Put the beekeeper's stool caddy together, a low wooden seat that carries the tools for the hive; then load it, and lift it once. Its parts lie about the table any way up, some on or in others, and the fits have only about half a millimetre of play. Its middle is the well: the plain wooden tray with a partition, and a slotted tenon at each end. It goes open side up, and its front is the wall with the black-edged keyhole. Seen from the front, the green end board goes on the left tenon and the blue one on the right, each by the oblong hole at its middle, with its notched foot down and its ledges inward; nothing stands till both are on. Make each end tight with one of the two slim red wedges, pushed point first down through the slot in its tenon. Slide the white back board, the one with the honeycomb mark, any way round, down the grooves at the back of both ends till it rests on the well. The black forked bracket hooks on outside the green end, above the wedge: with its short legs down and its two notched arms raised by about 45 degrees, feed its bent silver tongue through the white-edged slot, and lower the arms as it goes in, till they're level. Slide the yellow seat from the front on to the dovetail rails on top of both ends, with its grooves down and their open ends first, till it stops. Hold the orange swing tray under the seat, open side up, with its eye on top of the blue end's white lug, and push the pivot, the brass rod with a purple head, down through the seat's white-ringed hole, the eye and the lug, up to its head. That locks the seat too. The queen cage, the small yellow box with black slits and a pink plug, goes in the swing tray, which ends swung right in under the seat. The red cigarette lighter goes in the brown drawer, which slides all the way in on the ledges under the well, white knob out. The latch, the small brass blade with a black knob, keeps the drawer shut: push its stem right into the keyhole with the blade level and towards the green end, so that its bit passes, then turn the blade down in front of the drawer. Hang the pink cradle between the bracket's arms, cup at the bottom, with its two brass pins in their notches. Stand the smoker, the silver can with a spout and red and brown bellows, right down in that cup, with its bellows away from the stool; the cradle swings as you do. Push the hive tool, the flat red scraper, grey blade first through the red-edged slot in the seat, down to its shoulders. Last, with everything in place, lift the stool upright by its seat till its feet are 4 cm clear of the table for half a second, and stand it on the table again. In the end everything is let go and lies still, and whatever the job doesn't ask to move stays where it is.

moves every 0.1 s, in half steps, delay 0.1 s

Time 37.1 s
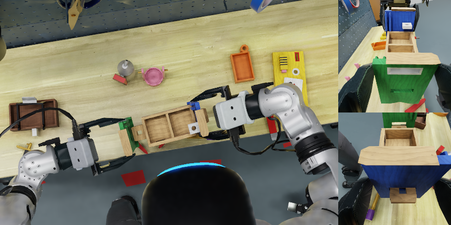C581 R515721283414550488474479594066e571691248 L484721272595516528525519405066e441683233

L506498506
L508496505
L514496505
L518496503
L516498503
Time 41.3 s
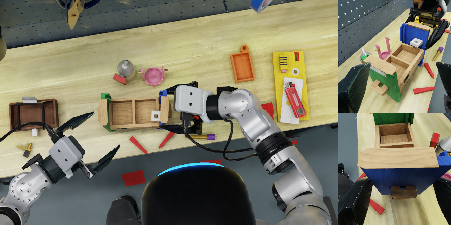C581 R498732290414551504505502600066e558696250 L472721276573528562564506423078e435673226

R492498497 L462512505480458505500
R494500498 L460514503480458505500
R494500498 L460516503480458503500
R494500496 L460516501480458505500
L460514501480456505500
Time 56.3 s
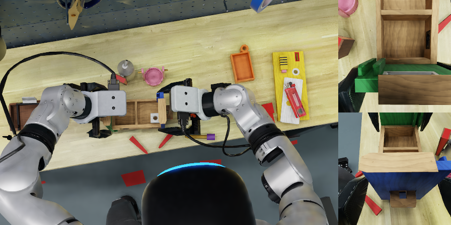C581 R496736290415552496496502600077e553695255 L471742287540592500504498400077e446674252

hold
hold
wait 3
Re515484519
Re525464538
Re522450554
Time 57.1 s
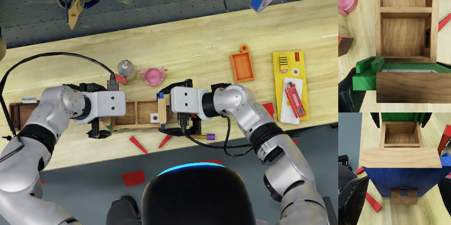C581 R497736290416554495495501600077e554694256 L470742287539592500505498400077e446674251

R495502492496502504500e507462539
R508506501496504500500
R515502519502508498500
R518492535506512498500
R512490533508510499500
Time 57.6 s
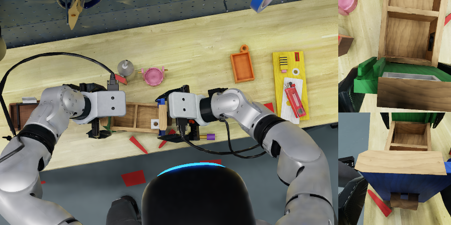C581 R496738286415552491493505600077e556689261 L470742287539592500505498400077e446674251

R506492523504506500500
R501496512
R503498508
hold
hold
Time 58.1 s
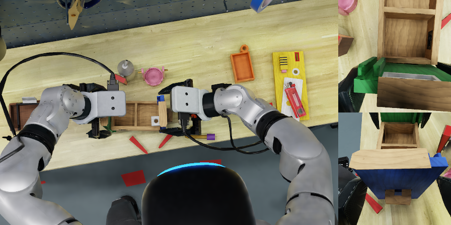C581 R497737290415552495496503600077e557687263 L470742287539592500505498400077e446674251

hold
R516486499
R534474500
R549464483500504498500
R549460463496510498500
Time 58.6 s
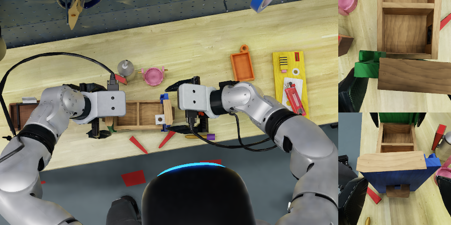C581 R503733290415553497497501600077e564684262 L470742287539592500505498400077e446674251

R521474435494518496484
R486486419494526496484
R473496428494522498490
R477504436496528494487
R474510438497534492488
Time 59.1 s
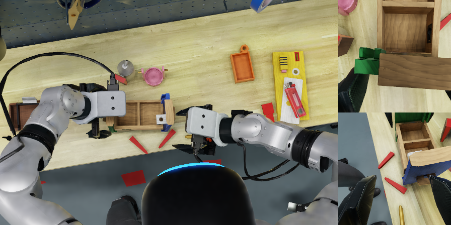C581 R504730278418556508513504599058e575681257 L470742287539592500505498400077e446674251

R471518436495538488487
R466520443495538488493
R467528458495540488495
R470534466495540488500
R471540480495540488500
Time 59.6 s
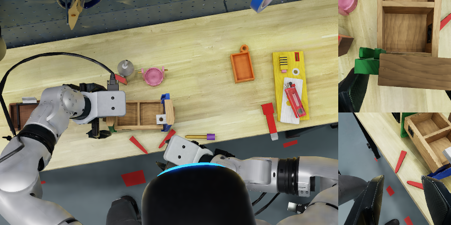C581 R497734268428563529541505591042e572688252 L470742287539592500505498400077e446674251

R477540490497536488500
R486534499497528490500
R490526505499520492500
R490522505498516494500
R490520503498512496500
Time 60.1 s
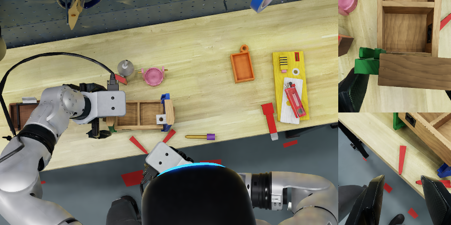C581 R492741268441569543561502579042e562696247 L470742287539592500505498400077e446674251

R490518501498510498500
R492516501498510498500
R488512499498510500500
R490512499498510500500
R490510499498508500500
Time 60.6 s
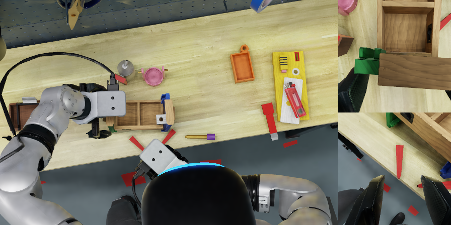C581 R490745270447570547567501574042e558698246 L470742287539592500505498400077e446674251

R492506497
R494502494
R495498492
R493498491
R493498491
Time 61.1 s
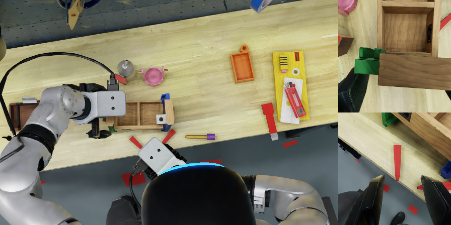C581 R490746271449571548569500572042e556699245 L470742287539592500505498400077e446674251

R493498489
R497498492
R496496496
R496496498
hold
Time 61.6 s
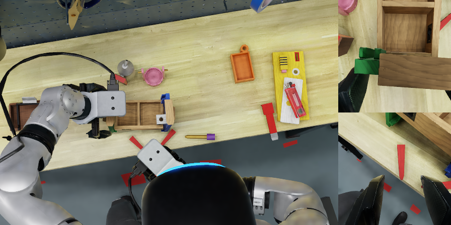C581 R489746270448571548569502572042e556699244 L470742287539592500505498400077e446674251

hold
hold
R498504502500498500492
R496510506500498500492
R493514510500498498495
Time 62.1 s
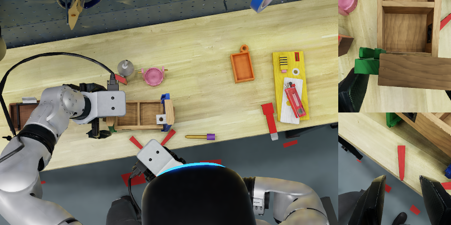C581 R489746270448571548569502572037e555699244 L470742287539592500505498400077e446674251

R491514511
R493512512
R495514512
R495510512
R493510514
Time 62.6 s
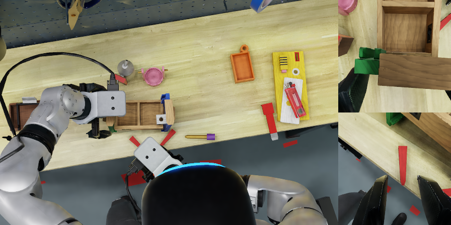C581 R488749271449572547568501573034e553700245 L470742287539592500505498400077e446674251

R493510514
R491512513
R491512513
R493510514
R497506512
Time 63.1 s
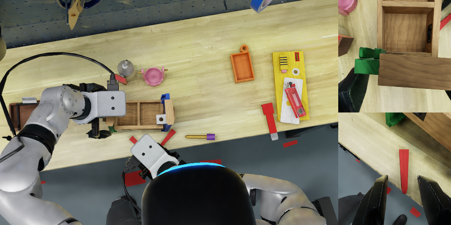C581 R485752273448571547568501573034e550700245 L470742287539592500505498400077e446674251

R502504506
R504504504500500498466
R504504502498500498466
R504504502498500500480
R502504500498500500493
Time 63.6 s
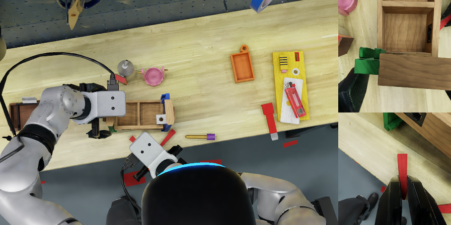C581 R485752274448571548569501573008e549700245 L470742287539592500505498400077e446674251

R504504500498500500493
R504504500500500498493
R504504500
R504504500
R504504500
R504504498
R504504500
R504504498
R504504498
R504504498
R504504498
R504504498
R500478498502500500493 L490480501
R500452498504498502493 L482462501
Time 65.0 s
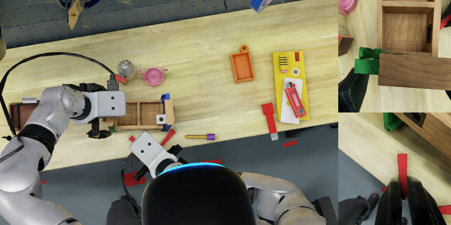C581 R485752274448571548568501573008e550699246 L470742287539592500505498400077e445673251

R505424484515494509493 L470436500496494494500
R510408473527492516493 L470420500491490485500
R516406471537488519493 L476422498486482477489
R518408479543486519493 L488428497482480471489
R517412491545486521493 L500438498480476467485
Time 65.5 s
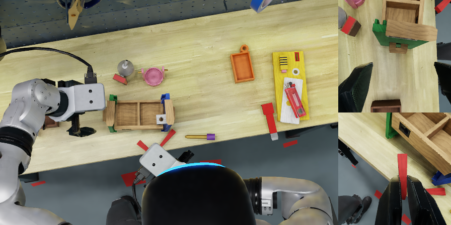C581 R491739270444562555564491576008e560698245 L463729286545589497511490401070e441667248

R518416497545486521493 L506440502480474467491
R520420507545486521493 L518446503480474467487
R519424515543486521493 L524448504480472468491
R518430525543484521493 L536452505480474468487
R516434533543484521493 L546454505478474468491
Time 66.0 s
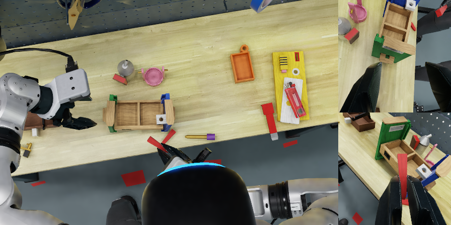C581 R498725271432536564558473577008e570693246 L466719285565576494525471408049e440666247

R517440545545484519493 L560458506478474466489
R518446553545484519493 L570462505478474466493
R517454563541486517493 L578468508480476467500
R514462563535488517493 L578476506482480471500
R512470557529490514493 L568480505486484475500
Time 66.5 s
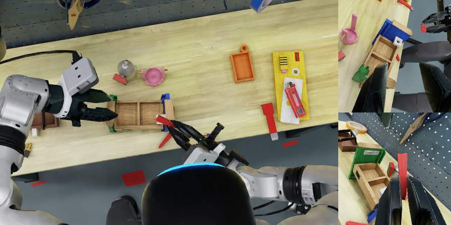C581 R502717281423510563554457572008e574688249 L478712286581559497533451420037e440666247

R508478535517494509493 L556484506489488481500
R501484514510498507493 L546488505493490485500
R498486504504500504493 L540492505495492490500
R498488504 L532492502495494490500
R500488504 L528492502495496492500
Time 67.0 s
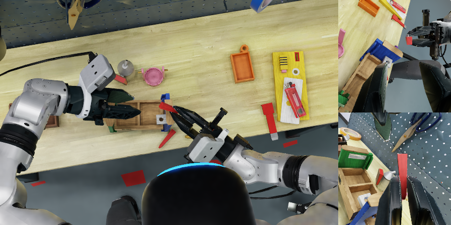C581 R503715286421501561553452570008e573688251 L488710286586551501535442427037e441668248

R500488504 L524492504497496492500
R500490504 L524494504497496492500
R500494502 L526494504499496492500
R500496502 L524494502499498492500
L518492501498498494500
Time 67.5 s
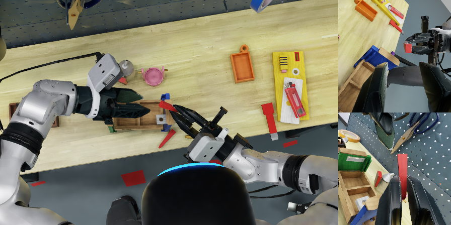C581 R503714286421500561554453570008e573688251 L492710287588548502535438429037e442669249

L512492501
L508494501
L506494500
L506494500
L506494500
L504496500
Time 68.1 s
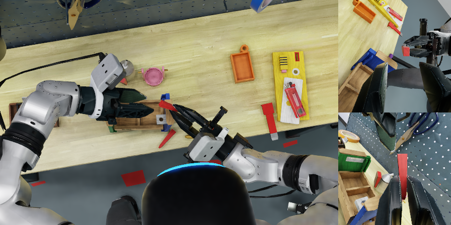C581 R503714287421500561554453569008e573688251 L493709287589546502535438430037e442669249

hold
hold
hold
L506500500500502500487
L512502501500504500487
L516504501498504500492
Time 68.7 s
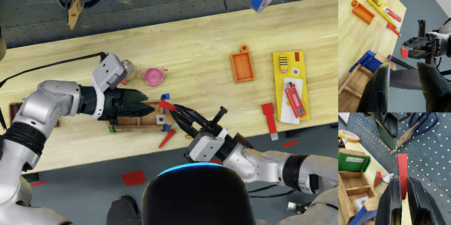C581 R503714287421499561554452569008e573688251 L495709287589545502533437430029e442669249

L514504503
L512506503500502502500
L510506503
L512506501
L512506503
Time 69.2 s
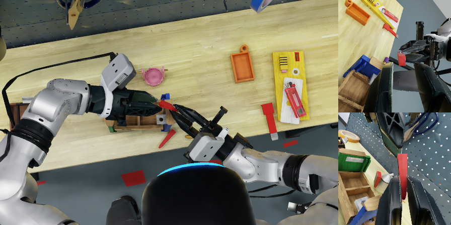C581 R503714287421499561554452569008e573688251 L498710287590544500531436430025e444671251

L514508501
L516508499
L510506501
L504504500
hold
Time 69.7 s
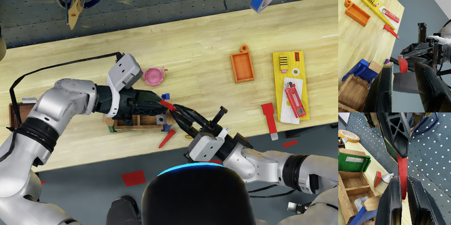C581 R503714287421500561554452569008e573688251 L501711287589545500532436430025e445672252

L500502500500502500476
L500502500500502500476
L498502500500502502489
L498502498500502502494
L500500498500502502494
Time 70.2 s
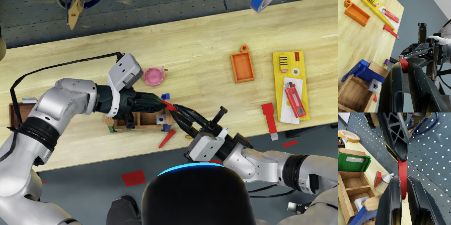C581 R503714287421500561554452569008e573688251 L501711287589545500532436430007e445672252

L500500500500500500494
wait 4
R500500500500500500514
R500500500500500500511
R500500500500500500508
hold
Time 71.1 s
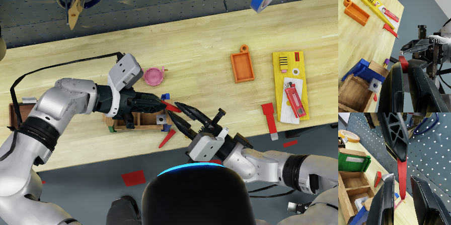C581 R503714287421500561554452569018e574687251 L501711287589545499531436430007e445671251

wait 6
R513498491 L473498486504504504494
R526498480 L446498472509510511494
R528498476 L440498466509512513494
R515488481492502501500 L430512465511512521493
R490474477482500505500 L428510463511516519493
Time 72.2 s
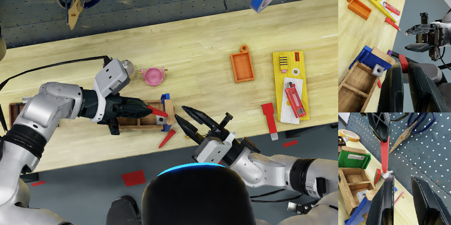C581 R507713285421500562554453569018e576686250 L493711284587549498532441426008e441669248

R480470474476500504500 L434506467515516519493
R468486478468502504500 L432510469517518521493
R453498481462502505500 L426514469518522525493
R461504485470500504500 L445512478513516519493
R461526485470500504500 L447516484513516521493
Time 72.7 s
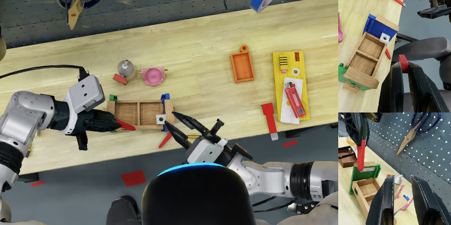C581 R501708281422508562557468576018e576686250 L478712278578562495530455416008e437664241

R455542487466502506500 L445520486516518523493
R449564486464504505500 L441524490518520527493
R459576489466504502500 L448524496516518525493
R467576492470502502500 L458524499513516521493
R473576492474502502500 L460526505514516523493
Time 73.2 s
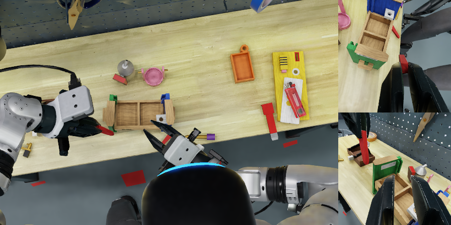C581 R491718279423520560559489580018e568692249 L469715276568573493523471407008e436662239

R474578492478502504500 L465528510516516525493
R480566493482502503500 L473526510513514521493
R492538495490500501500 L478530521516516523493
R498514496 L482536531520518526493
R496504494 L489538535518518527493
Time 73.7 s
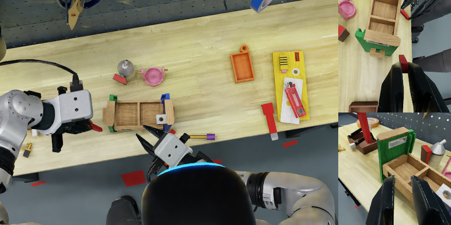C581 R487731279423526559561499579018e560697246 L464721279556583495514485402008e437664241

R496502494 L494534534514514523493
R496500494 L496528530511510519493
R495500492 L492522524509506517493
R497500492 L493514516505504510493
R498500494 L497510510503502508493
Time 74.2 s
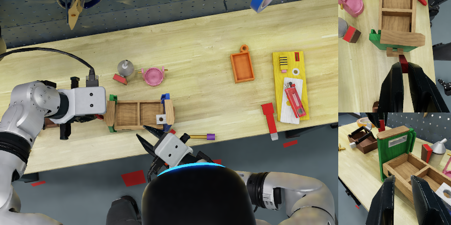C581 R487731279423526558561500580018e560697246 L465727285545589499506496400008e440667246

R498500496 L501508508502500506493
L506508506502500506493
L508508507
L510508507502502504493
L508506507
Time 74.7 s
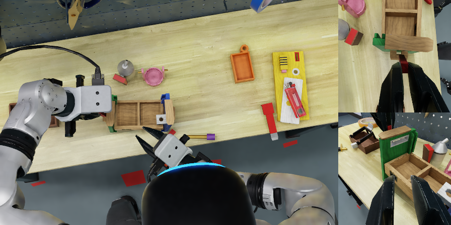C581 R487731278423526558560500580018e560697246 L467729286543590499505497400008e441668247

L500504504
L496502502
L496500502
L496500502
L496500502
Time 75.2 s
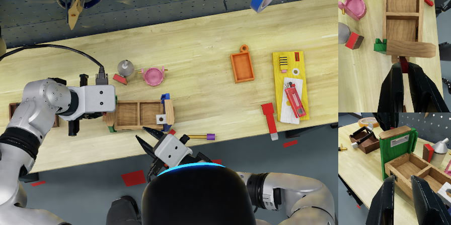C581 R487731278423526558560500580018e560697246 L468730287542591500505497400008e441668248

L496500502
hold
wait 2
L498502500502500502493
L496504500502502502493
L498504500
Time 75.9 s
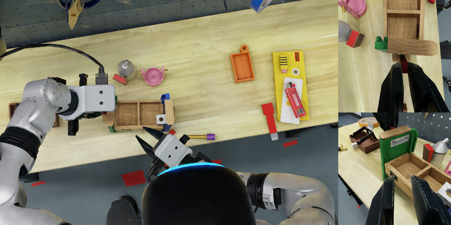C581 R487731278423526558560501580018e560697246 L467730287541591500504498400008e441668248

hold
hold
hold
hold
L500506498
L500510498
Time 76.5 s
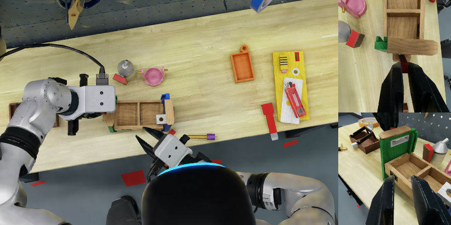C581 R487731278423526558560501580018e560697246 L467730287540591500503499400008e441668248

L500514498
L500514498500498502493
L500516498500498504493
L502518498499498508493
L502516498500500506493
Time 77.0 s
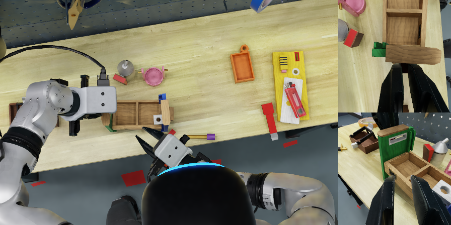C581 R487731278423526558560501580018e560697246 L467732287539592501504499400008e442670248

L502516496499500508493
L502516498499500508493
L502518496499500508493
L500516494
L499520492498500504493
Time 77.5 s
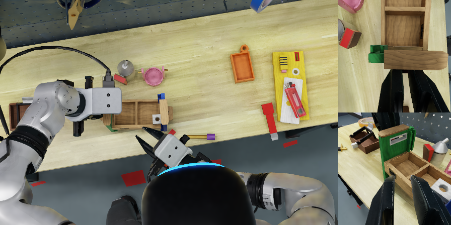C581 R487731278423526558560501580018e560697246 L468735287535594501503500400008e443670249

L499520490
L499524488494498504493
L500500500500500500493
L500500500
hold
